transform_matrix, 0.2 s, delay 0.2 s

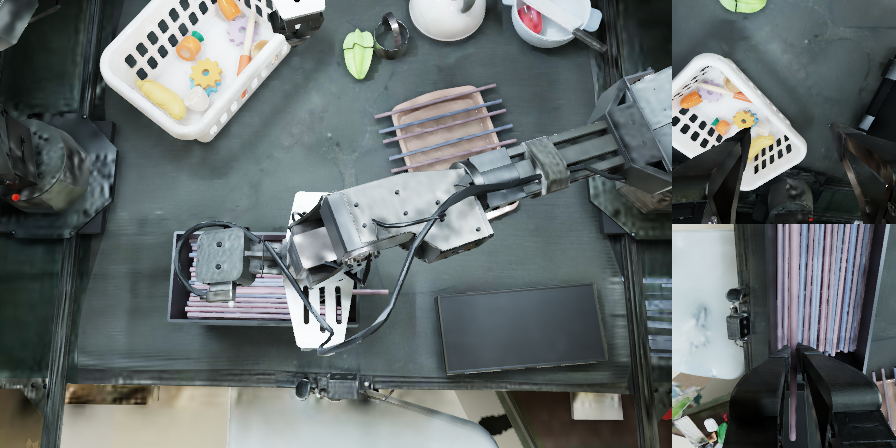R -199 40 230, -13 23 -96, 99 3 -13, 3. L 116 65 280, 1 0 -100, -96 -27 -1, 61. Camera -250 -8 838, 21 3 -98, 1 -100 -3
right matrix: -0.004 0.991 -0.131 -0.199 0.972 0.034 0.232 0.040 0.234 -0.126 -0.964 0.230; gripper: 0.003
left matrix: 0.268 -0.963 0.007 0.116 -0.963 -0.268 0.003 0.065 -0.001 -0.007 -1.000 0.280; gripper: 0.061

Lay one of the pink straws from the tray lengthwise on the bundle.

right matrix: 0.000 0.992 -0.129 -0.202 0.973 0.030 0.227 0.076 0.229 -0.125 -0.965 0.180; gripper: 0.000
left matrix: 0.268 -0.963 0.007 0.116 -0.963 -0.268 0.003 0.065 -0.001 -0.008 -1.000 0.280
